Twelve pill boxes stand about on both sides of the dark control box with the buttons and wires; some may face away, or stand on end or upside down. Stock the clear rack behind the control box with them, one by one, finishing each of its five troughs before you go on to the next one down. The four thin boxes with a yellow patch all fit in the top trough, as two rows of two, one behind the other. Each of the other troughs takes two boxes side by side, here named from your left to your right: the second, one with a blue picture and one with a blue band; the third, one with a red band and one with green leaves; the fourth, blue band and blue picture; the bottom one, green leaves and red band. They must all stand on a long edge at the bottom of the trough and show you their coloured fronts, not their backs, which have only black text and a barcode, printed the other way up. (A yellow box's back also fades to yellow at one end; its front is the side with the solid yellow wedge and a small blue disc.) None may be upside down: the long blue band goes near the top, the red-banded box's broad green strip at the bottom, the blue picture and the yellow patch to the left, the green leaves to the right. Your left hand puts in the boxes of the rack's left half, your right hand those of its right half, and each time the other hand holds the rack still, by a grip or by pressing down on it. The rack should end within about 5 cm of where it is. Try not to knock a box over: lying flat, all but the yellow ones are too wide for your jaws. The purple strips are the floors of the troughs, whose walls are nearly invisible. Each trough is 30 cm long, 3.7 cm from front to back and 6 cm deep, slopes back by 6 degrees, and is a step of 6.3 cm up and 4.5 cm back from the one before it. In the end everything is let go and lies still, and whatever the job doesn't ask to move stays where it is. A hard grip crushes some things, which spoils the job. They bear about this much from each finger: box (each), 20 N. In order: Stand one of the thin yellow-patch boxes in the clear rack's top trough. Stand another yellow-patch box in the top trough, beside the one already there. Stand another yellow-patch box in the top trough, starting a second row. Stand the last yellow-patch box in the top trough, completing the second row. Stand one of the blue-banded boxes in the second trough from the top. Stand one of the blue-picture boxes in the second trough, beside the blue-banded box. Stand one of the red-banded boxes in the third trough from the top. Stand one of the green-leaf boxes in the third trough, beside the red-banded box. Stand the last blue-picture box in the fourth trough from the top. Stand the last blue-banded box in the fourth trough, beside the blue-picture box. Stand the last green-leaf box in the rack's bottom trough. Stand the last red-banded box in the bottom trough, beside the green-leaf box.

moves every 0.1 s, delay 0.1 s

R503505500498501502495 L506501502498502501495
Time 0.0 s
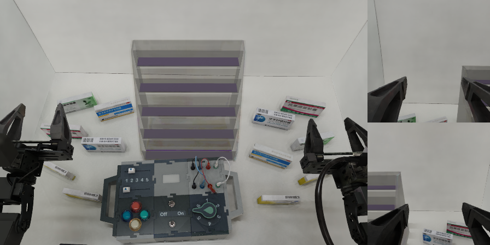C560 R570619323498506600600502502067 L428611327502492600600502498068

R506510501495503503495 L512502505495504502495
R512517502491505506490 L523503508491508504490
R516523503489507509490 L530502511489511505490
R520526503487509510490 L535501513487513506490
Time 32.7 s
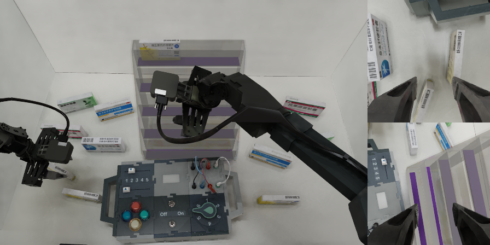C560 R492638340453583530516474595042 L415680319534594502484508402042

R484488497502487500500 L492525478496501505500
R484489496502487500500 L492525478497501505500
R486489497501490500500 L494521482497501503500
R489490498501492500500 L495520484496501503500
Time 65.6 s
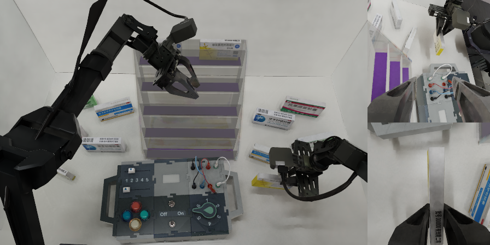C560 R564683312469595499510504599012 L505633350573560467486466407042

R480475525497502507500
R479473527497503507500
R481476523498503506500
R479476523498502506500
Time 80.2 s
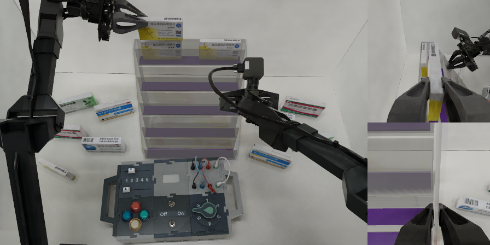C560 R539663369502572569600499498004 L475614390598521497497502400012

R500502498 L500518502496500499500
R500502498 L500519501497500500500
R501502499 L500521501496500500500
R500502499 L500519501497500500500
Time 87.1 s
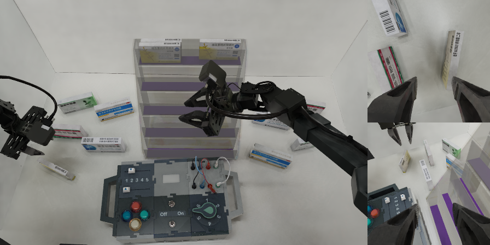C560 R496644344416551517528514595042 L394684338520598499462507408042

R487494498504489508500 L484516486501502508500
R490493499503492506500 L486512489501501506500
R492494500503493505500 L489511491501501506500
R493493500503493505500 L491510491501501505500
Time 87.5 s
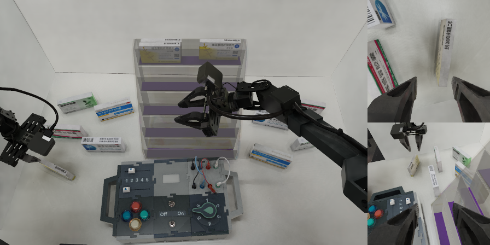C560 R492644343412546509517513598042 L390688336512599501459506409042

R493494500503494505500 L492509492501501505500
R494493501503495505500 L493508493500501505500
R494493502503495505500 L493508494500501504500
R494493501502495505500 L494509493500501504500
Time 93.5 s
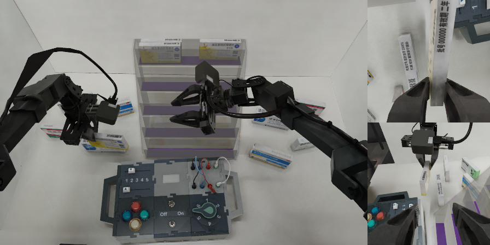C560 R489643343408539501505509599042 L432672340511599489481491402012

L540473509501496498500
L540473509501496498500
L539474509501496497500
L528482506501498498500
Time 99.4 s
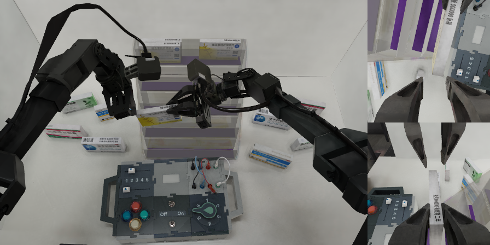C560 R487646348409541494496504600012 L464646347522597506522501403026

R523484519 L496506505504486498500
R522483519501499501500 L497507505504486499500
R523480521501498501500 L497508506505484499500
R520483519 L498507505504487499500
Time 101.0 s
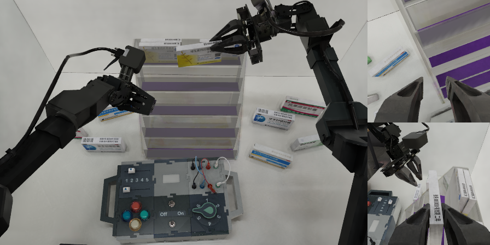C560 R514618376405529491490497599012 L465651359512583555593510464026

R522487515502505503500 L498510506505490498500
R521490515502505503500 L499512505504492499500
R519492514502504503500 L498515505503491499500
R519493515502504502500 L498515504502491499500
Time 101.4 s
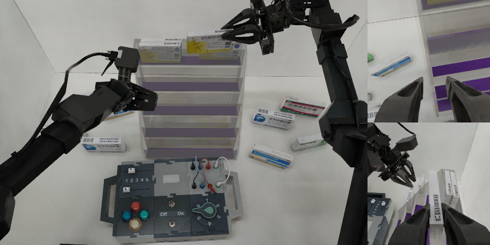C560 R520615381403525496494494600012 L464651362507577563598506481026

R518494513502505502500 L499514503502494500500
R516496511502504502500 L499514503501496500500
R514498511501504502500 L499514503501497501500
R513499510501503501500 L499514502501497501500
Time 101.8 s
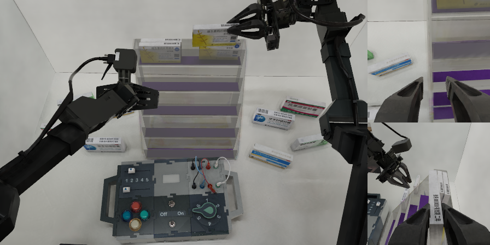C560 R524614384403523499497492600012 L464652363504574567600503491026

R513500510501503501500 L499514501501496500500
R513500510502503501500 L499514501500497500500
R513500509501503501500 L499514501500497501500
R511498506501503501500 L499513500
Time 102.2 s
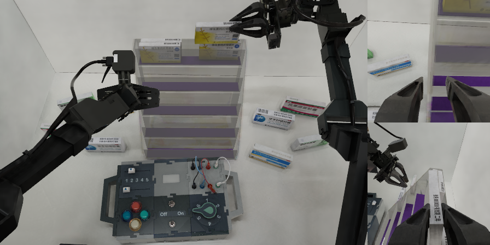C560 R525614387402522501498490600012 L464653364502572569600500498026

R510497505 L500513499
R508497503 L499512499498501502500
R508498503 L499511499498501502500
R508498503 L499511499498501502500
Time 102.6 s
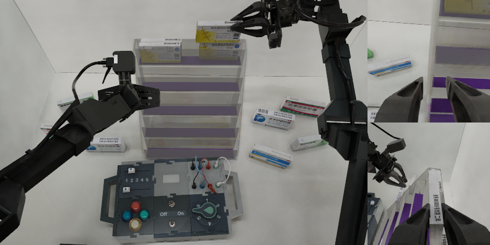C560 R526614387402522501499490599012 L465654365501571570600499499026

R508498503 L498511499498501502500
R507498502 L498509498
R504498501 L498505499
R502498500 L499503500
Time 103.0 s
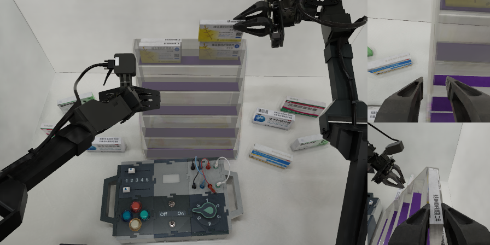C560 R528614388402521503501490600012 L464656364501573569600500499026

R500498499
R500498499
R500498499
R500498499
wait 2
L500504502
L500508505501500499500
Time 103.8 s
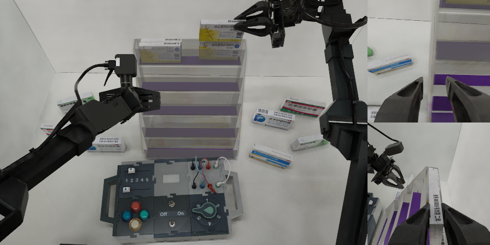C560 R528614388402521503501490600012 L464657364501573569600501498026

L500511509
L498511510
L497508508
L496505509501498499495
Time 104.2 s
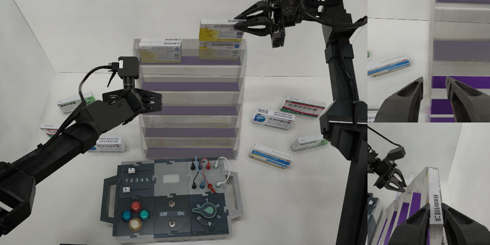C560 R528614388402521503501490599012 L465660366502572569600501496026

L498502509501499499495
L498500508501499499495
L498499509
L498499510
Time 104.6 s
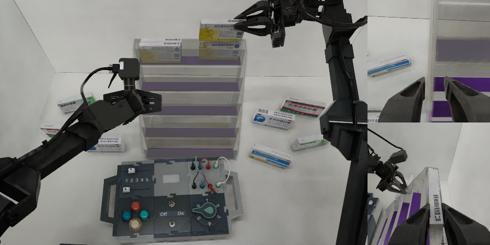C560 R528614388402521503501490599012 L465663367502573568600501496022

L498498509502498499491
L498497507502498499495
L499495505501499499491
L499495505501499499493
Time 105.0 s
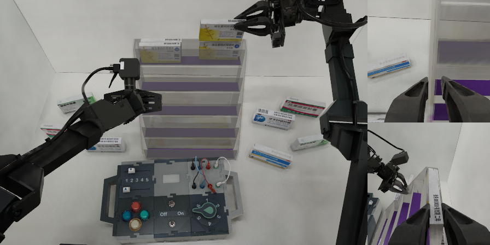C560 R528614388402521503501490599012 L465664368501573569600501497014

L499495504501499499494
L500494505502499499495
L501495504501499499495
L502495503
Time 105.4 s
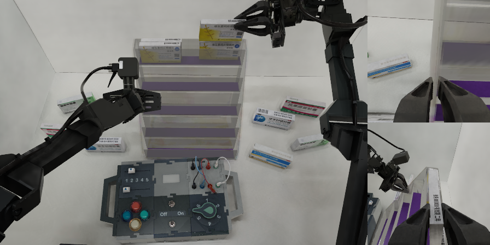C560 R528614388402521503501490599012 L464664369501573569600501498004

L502495502
L501496501
L501498501501501499505
L501502500
hold
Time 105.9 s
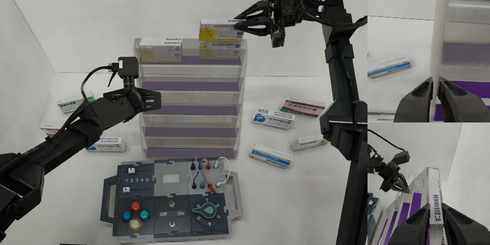C560 R528614388402521503501490599012 L464664369501573569600500498004

L500502499
L499503498
L499503498
L499503498
L499503497
L499502498
L499502498
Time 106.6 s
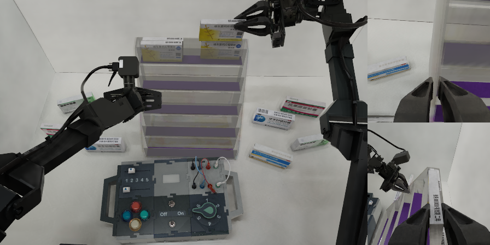C560 R528614388402521503501490599012 L465664370502572569600500497004

L500502498
L500501498
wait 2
R500504501497500500500
R500509501494501500500
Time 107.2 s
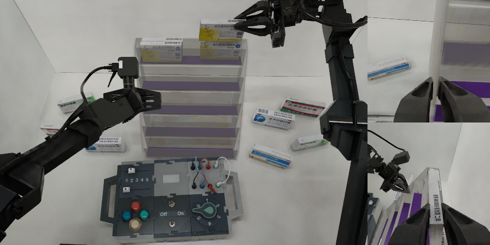C560 R528614388402521503501490600012 L465664370502572569600499498004

R501512502491501500500
R501514503490502499500
R501515503491502499500
R501517504492501499500
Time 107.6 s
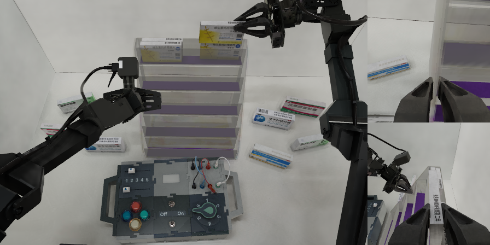C560 R528616388402522503502498600012 L465664370502572569600499498004

R501513503495501500500
R501511503497501500500
R501509503
R501506503
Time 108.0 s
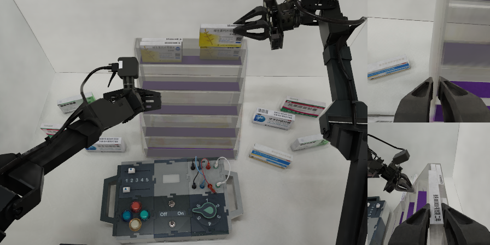C560 R528618388402522502503503600012 L464664369502572569600499498004

R501505503
R501506504
R501505504
R501505504
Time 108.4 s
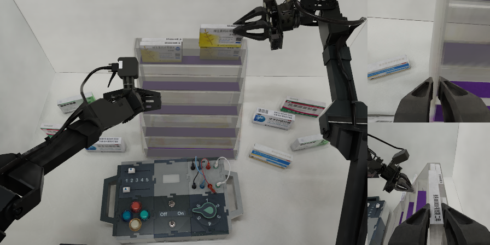C560 R528618389402522503503503600012 L464664369502572569600499498004

R500504503
R500504502
R500508501
R500512501498500500500
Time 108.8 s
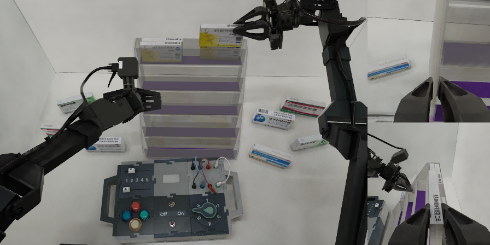C560 R528619389403522503503502600012 L464664369502572569600499498004

R500516501497500500500
R500516500
R500513500
R500510500498500500500
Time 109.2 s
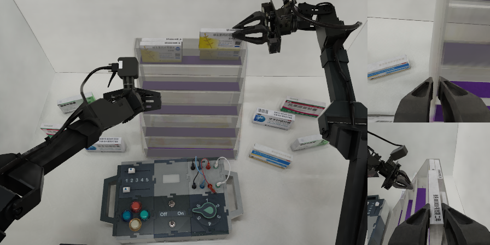C560 R528623389402522502503505600012 L464664369502572569600499498004

R500509500
R500510499
R500508499
R500507499
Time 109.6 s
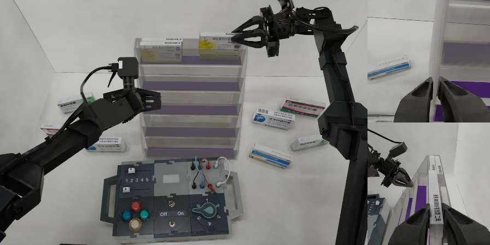C560 R528626389402522502503506600012 L464664369502572569600499498004

R500506499499500500500
R500505499
R500502499
hold
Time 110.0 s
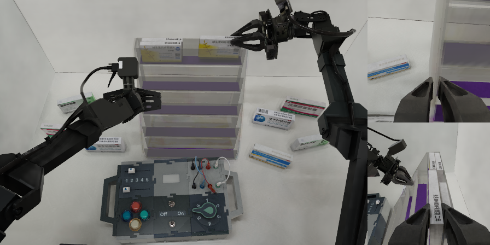C560 R528628389402522502504508600012 L464664369502572569600499498004

hold
hold
hold
hold
R500498500
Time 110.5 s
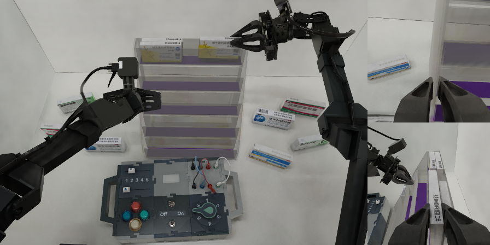C560 R528629389402522502504508600012 L464664369502572569600499498004

R500497500
R500497500
R501497500501500500514
R501497500501500500509
R501498500500500500505
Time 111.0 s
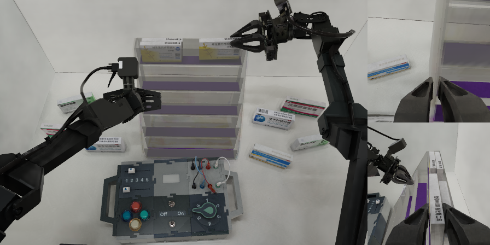C560 R528629389402522502504508600018 L464664369502572569600499498004

R500498500
hold
hold
R507491498
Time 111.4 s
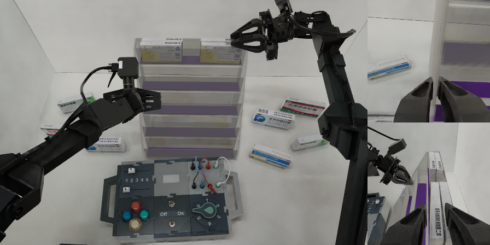C560 R528628389402522502504507600021 L464664369502572569600499498004

R514483497
R520478496500501498527
R522477495500502496527
R523490488500503490517
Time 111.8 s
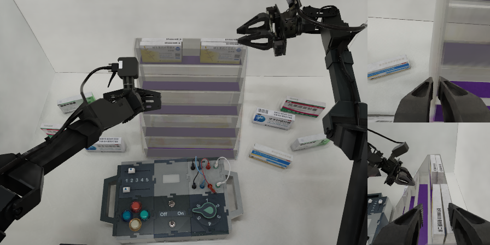C560 R533623388403523502504507600038 L464664369502572569600499498004

R524502482499505485500
R525514477498505482500
R526521476497505482500
R524528475497505484500
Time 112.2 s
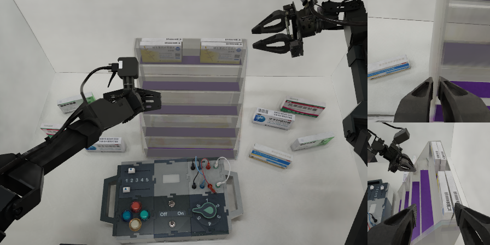C560 R541622382408540507510506599047 L464664369502572569600499498004

R522532475496505485500
R519535475496504486500
R518538475496503486500
R516539475496503487500
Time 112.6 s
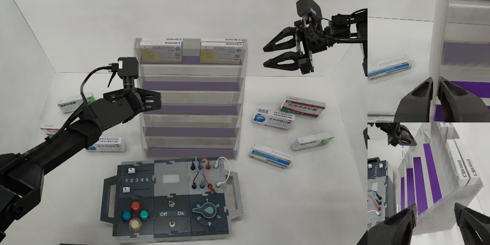C560 R548630373418556511517505598047 L464664369502572569600499498004

R515540475495503487500
R515540475495503488500
R515541475495503488500
R514542475496503488500
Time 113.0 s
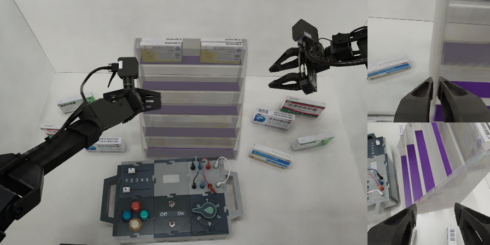C560 R553640365428568512521505598047 L464664369502572569600499498004

R514542475496503488500
R514542474496503488500
R514542473495502488500
R513543473495502488500
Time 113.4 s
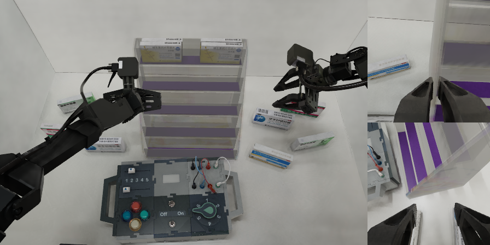C560 R558651357439578513526504596047 L464664369502572569600499498004

R513543473496502488500
R512543473496502488500
R511543472496502488500
R511544472495502488500
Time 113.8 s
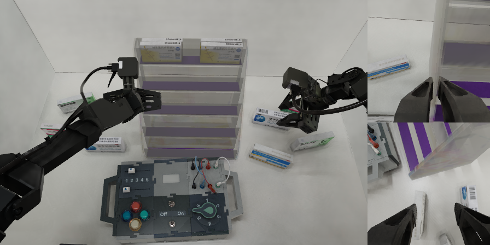C560 R563662349451586514530501595047 L464664369502572569600499498004

R510544472495502488500
R504534479495501493500
R501531481496501493500
R501530482496501493500
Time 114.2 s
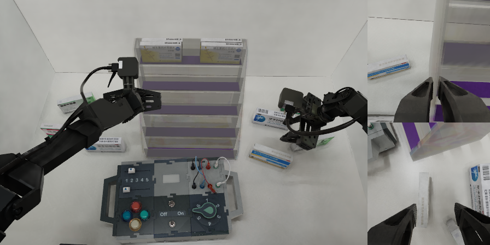C560 R567672343462591515534498594047 L464664369502572569600499498004

R501530482496501493500
R500527484495500495500
R499524486496500495500
R498524487496500495500
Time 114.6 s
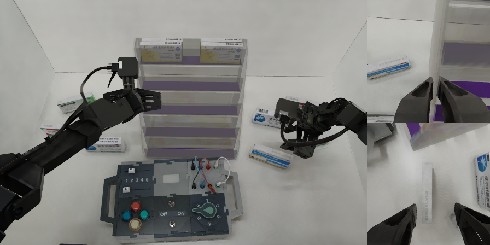C560 R569677339470594516536496593047 L464664369502572569600499498004

R497523488496499496500
R497521489496499496500
R497521489495500496500
R496522488495500497500
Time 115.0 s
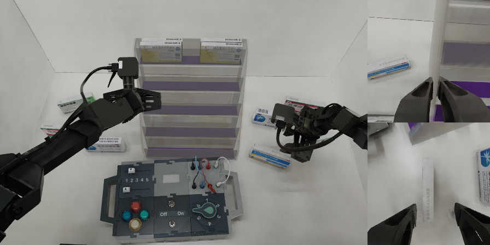C560 R569680338475595516537494593047 L464664369502572569600499498004

R496523488495499497500
R497521489495499498500
R497518489495499499500
R496516490495499500500
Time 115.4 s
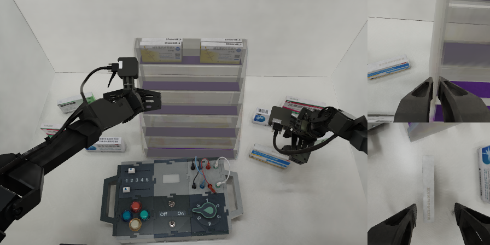C560 R569682338478596517537492592047 L464664369502572569600499498004

R496516490494499500500
R496516490494499500500
R496516490495499500500
R497512492496499500500
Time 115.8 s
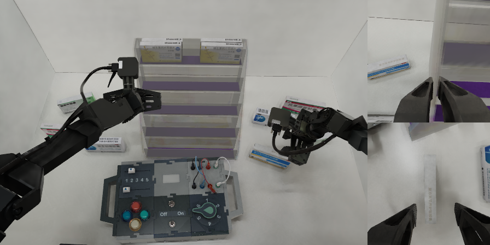C560 R569684337478596515537494593047 L464664369502572569600499498004

R498507495
R499504498
R500502498
hold
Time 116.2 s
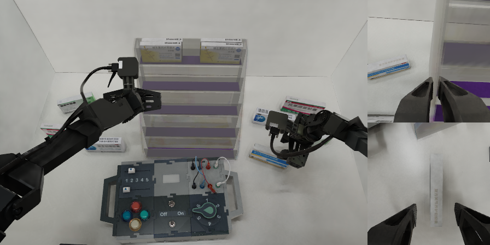C560 R568686336478597513537496593047 L464664369502572569600499498004

hold
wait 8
R499505503500500500495
R498511505500500499495
R497517506501500499490
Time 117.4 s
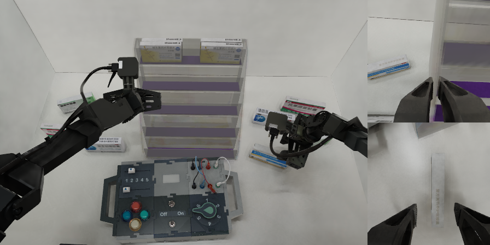C560 R568687335478597512537497593046 L464664369502572569600499498004

R495519508501500500493
R494519507501500500491
R494517506501499500495
R495512505
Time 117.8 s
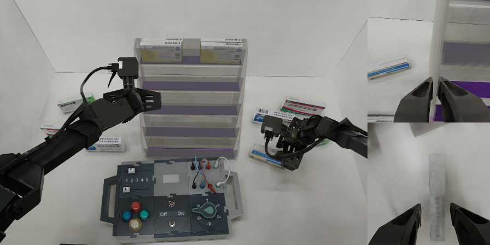C560 R568694336478597511538498592035 L464664369502572569600499498004

R495509504
R497505504
R498501503
R497499503501499500495
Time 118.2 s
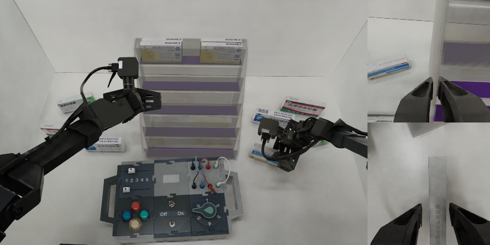C560 R567698337478597511538498592033 L464664369502572569600499498004

R498498503501499500495
R498498503501499500490
R498498503501499500490
R498498503501499500490
